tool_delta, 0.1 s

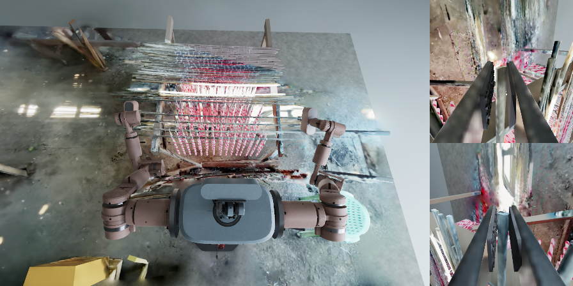R 568 1217 652, 3 82 57, -1 57 -82, 11. L -455 1186 669, -5 81 58, 9 -57 81, 11. Camera 1908, 2 93 36, 100 -2 0

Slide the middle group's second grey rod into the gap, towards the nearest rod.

R501502500501501500489 L499498500501500501489
